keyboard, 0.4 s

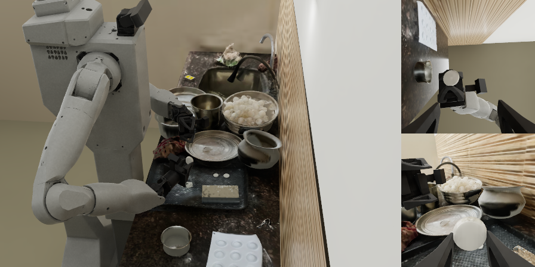R -51 1118 1428, 56 -7 82, 83 8 -56, 34. L -42 1083 1573, 26 -5 -96, -2 -100 5, 59. Camera 1299, 0 56 83, 100 0 0

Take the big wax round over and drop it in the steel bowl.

R> a8 f13 s50 k6 e9 j12 x13 L> r3 w10 z2
